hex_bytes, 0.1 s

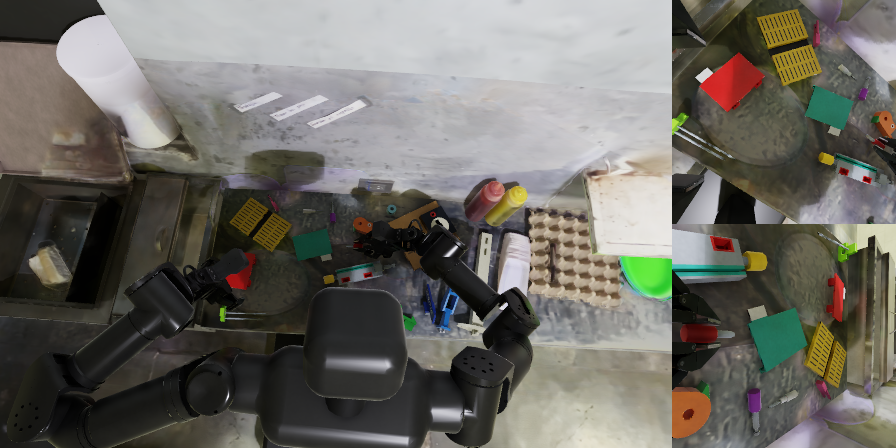R 92 1230 374, -78 63 8, 10 -1 100, 16. L -265 1065 220, 26 93 26, 55 8 -83, 107. Camera 1284, 1 94 34, 100 -1 0

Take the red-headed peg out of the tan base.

7E87FA812800800800FFF800800800800800800000
